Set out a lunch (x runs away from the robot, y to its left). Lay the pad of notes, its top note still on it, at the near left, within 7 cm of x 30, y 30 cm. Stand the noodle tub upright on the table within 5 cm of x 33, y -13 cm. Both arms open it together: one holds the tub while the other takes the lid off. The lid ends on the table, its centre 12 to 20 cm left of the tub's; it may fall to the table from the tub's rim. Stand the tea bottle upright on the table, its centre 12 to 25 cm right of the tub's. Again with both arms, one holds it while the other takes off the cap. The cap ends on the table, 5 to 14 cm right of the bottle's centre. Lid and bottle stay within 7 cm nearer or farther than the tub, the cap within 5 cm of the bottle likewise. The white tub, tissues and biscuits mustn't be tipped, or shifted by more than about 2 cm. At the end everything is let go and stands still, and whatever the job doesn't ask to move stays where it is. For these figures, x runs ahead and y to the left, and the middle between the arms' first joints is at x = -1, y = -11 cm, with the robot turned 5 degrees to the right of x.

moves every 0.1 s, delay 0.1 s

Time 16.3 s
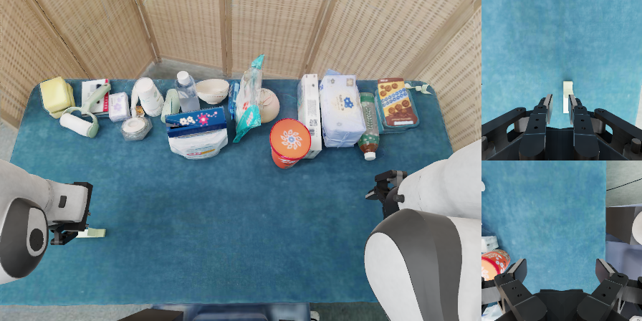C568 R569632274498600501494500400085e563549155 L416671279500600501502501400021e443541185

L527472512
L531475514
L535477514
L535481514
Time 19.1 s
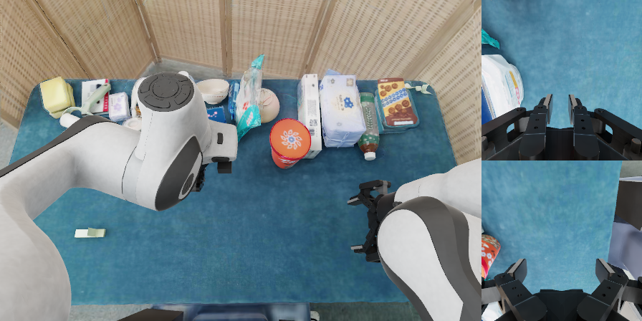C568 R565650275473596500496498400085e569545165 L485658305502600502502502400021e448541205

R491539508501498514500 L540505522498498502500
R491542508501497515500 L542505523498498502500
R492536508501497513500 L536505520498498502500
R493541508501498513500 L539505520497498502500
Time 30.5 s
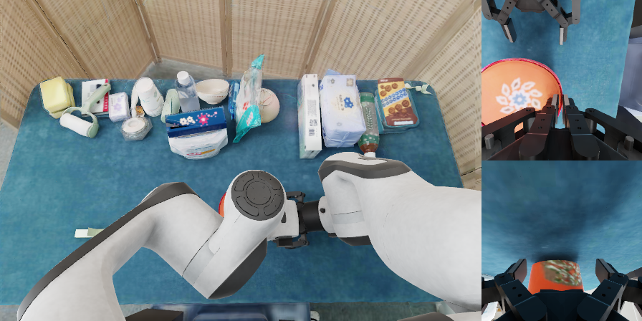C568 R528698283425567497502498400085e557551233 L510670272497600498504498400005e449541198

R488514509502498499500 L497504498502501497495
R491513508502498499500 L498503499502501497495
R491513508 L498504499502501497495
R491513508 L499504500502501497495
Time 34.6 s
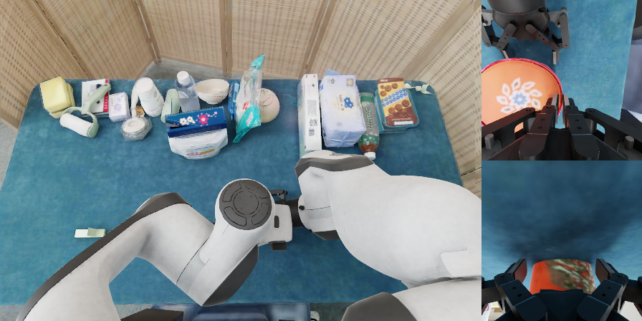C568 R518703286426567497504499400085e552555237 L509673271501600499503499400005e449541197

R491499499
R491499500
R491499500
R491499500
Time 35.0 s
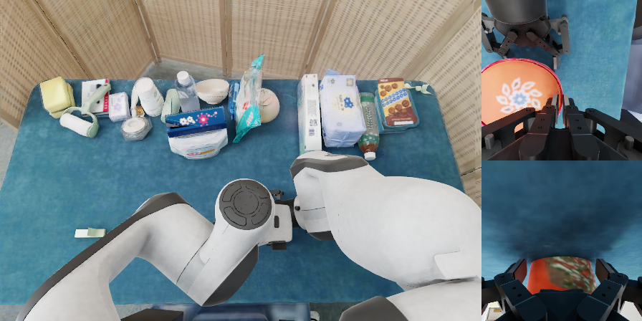C568 R516703285426567497504499400085e551555237 L509673271501600499503499400005e449541197

R491499500
R490499500
R491499501
R490498500
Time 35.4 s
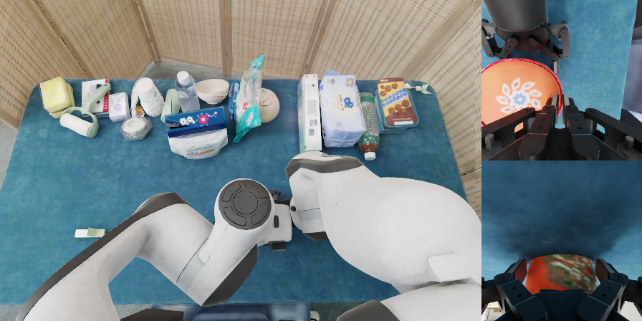C568 R513704285426567497504500400085e550555237 L509673271500600500504500400005e449541197

R488498500
R487498500
R486498500 L502500499
R500500500500500500500 L502500499
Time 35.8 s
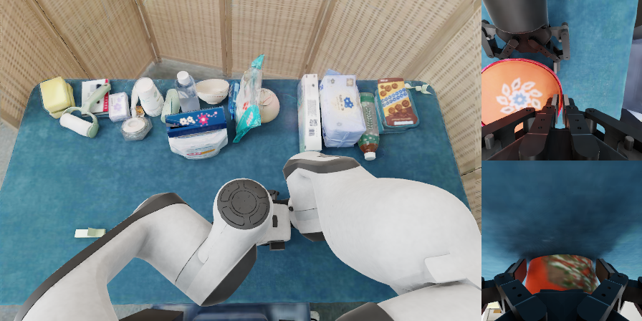C568 R513704286427568497504500400085e550555237 L508673271500600500504500400005e449541197

L503500499
L503500499
L503500499
R500500500500500500460 L503500499
R500500500500500500460 L503500499
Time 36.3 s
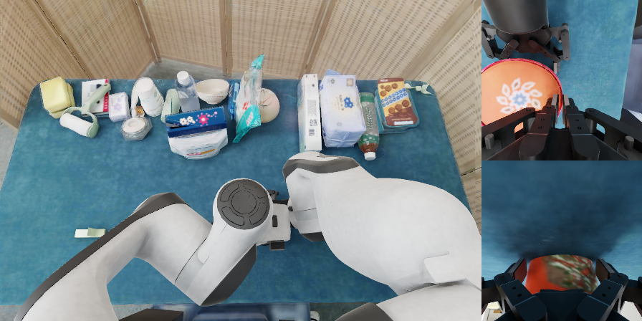C568 R512704286427568497504500400084e550555237 L508673271500600500504500400005e449541197

R500500500500500500460 L503500499
R500500500500500500460 L503500499
R500500500500500500460 L503500499
L503500499
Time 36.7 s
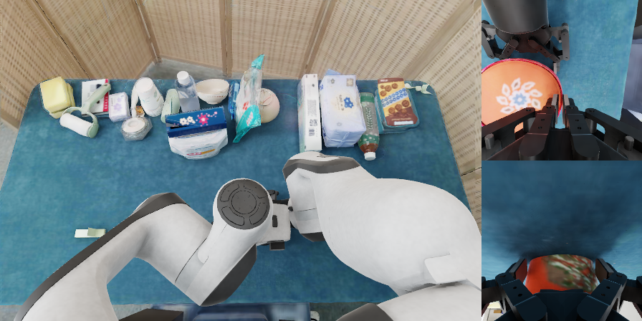C568 R513704286427568497504500400083e550555237 L508673271500600500504500400005e449541197

L503500499
L503500499
L503500499
L503500499
L503500499
L503500499
L503500499
L503500499
L503500499
L503500499
L502500499
L502497499
L502495499
L502490499
L502485499
L502481499
L502478500
L502476501
L502476501
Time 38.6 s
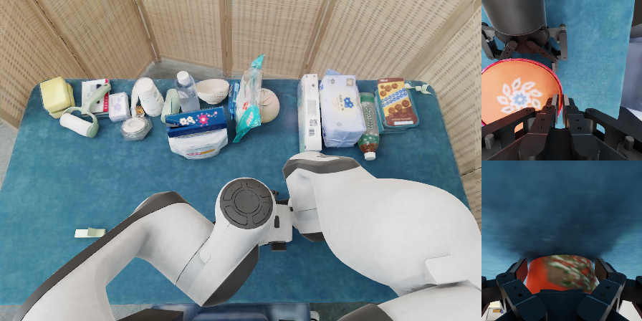C568 R512704286427568497504501400082e550555237 L509671271499600499503499400005e449541196

L501477501
L497482501
L494486501
L494490502499497499495
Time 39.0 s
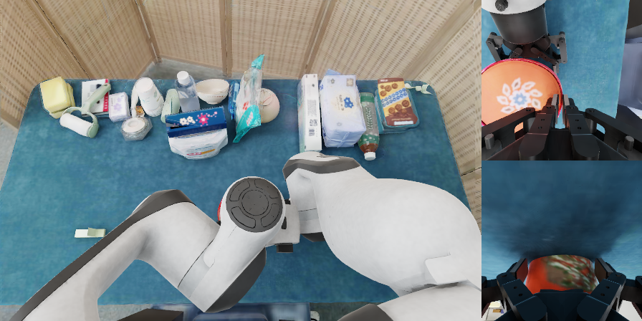C568 R512704286427568497504501400082e550555237 L510666271499600501501501400005e448541192

L494493502498497499495
L495495501498498499495
L495496501498498499495
L495497502498498499495
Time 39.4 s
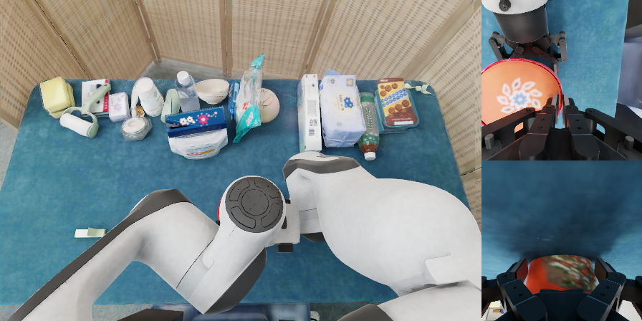C568 R512704286427568497504501400082e550555237 L510664271499600501501501400005e447541190

L495497502498497499495
L495497502498497499495
L495497502498497499495
L495497502498497499495
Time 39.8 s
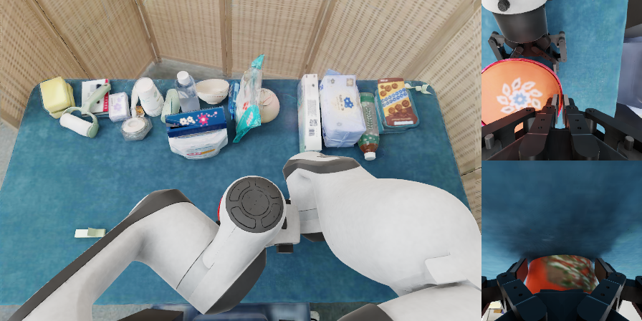C568 R512704286427568498503500400082e550555237 L510664271499600501501501400005e447541190

L495497502498497499495
L496497502
L497498502
L499498501
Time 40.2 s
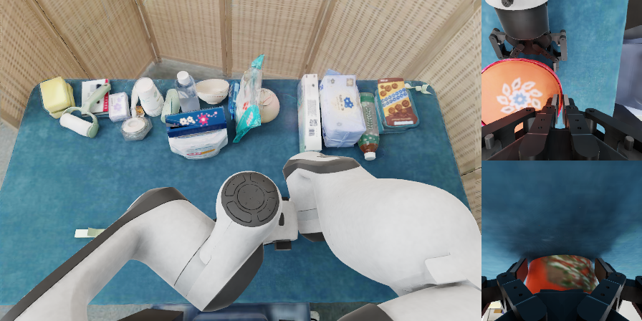C568 R513704286427568498503500400082e550555237 L509664271500600500503500400005e447541190

hold
hold
hold
hold
R499500500500500500514 L494501501
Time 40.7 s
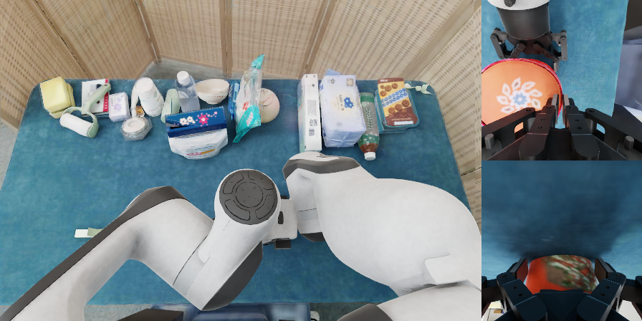C568 R513704286427568498503500400082e550555237 L509663271500600499504499400005e446541190

L488501501
L473502503
L460503504
R505497501 L449504503
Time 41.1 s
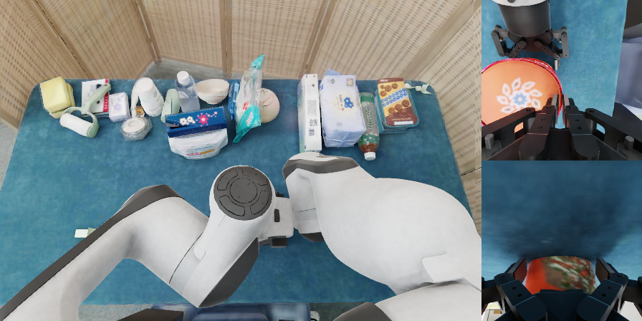C568 R512704285427568497503500400085e550555237 L506663272500600498503498400005e446541189

R509496501 L444504502
R510496501 L455503500
R522492501 L456504499
R532488500500500501500 L455506500
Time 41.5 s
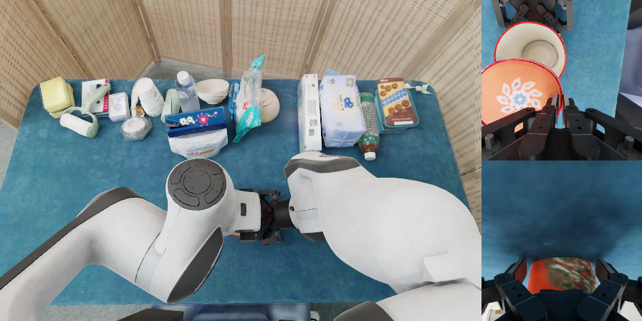C568 R514704286427568498502500400085e550555237 L493664273500600498503498400005e443541185

R530488499 L463506499
R535482501499505502500 L464515500
R537476503499510503500 L465523501
R526475500499509503500 L473522502
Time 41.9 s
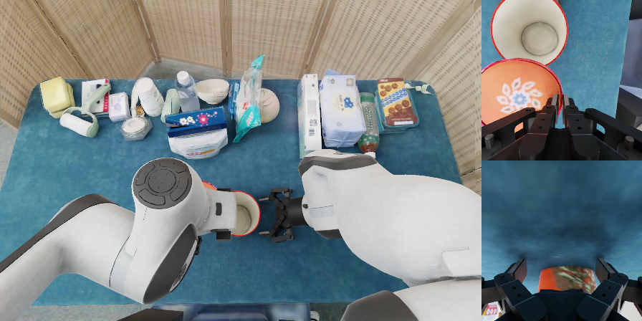C568 R523704289428570500499500400085e553555237 L483665273501600497504497400005e441542182

R526470500499512503500 L474530503503501501495
R527467501499516503500 L476538504503501501495
R522470499499514502500 L480536504
R527469502500517501500 L479542504
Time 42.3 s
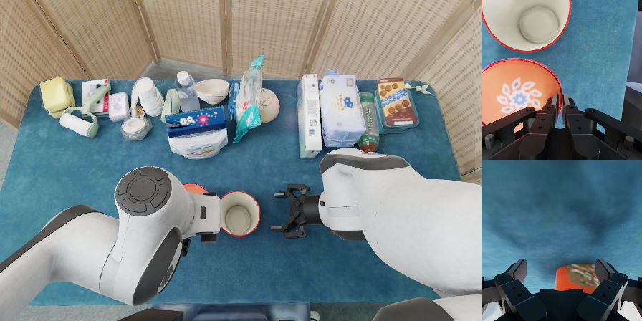C568 R532700292429570509486498401085e557552234 L477672273502600499504499400005e442542184

R530468504500520501500 L478545505
R524472502500517501500 L481539505
R528473503500518501500 L483543504
R533475506499521500500 L486547504
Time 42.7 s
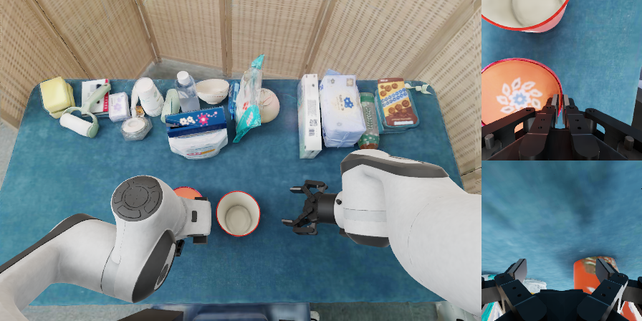C568 R541694295432570520469497405085e561549229 L472682274502600499504499400005e444540193

R525480503500516501500 L490539503
R529483506500518501470 L493539502
R533486508500521500470 L496538501
R526489505500517500474 L498529502
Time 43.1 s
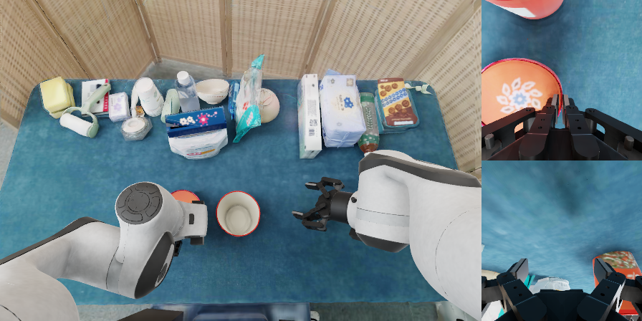C568 R550691300437571532452497412077e564547225 L469691274501600499504499400005e446541206

R529489507500518500483 L500524501
R533489509499520501492 L501519501
R527489507500516501500 L502513503
R531489511500517500500 L503509503
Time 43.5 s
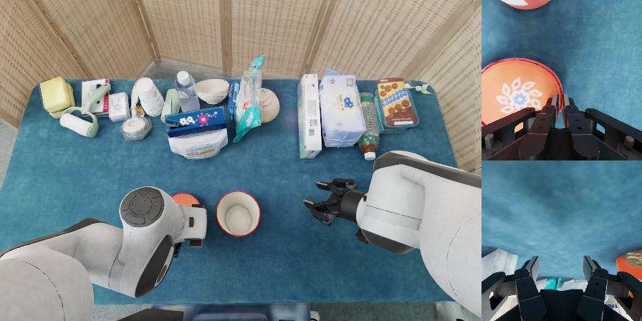C568 R559691303445573542436497423055e565547224 L468697274500600499503499400005e447542214

R536489515500520500500 L503507504
R528489512500516500500 L503506504
R532490514500518500500 L503505503501499500516
R536491515499520500500 L503506503501499500516
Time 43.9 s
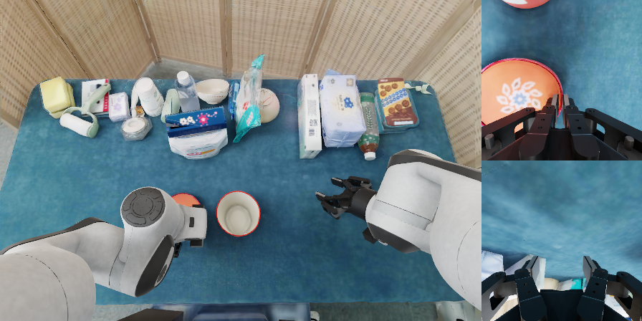C568 R568690308454573550424497435055e566547224 L468698274500600498503498400006e447542215

R529493512500516500500 L503506503501499500515
R533494514499517500500 L503506502501499500506
R537496516499520500500 L502506502
R531497513499516500500 L502506502
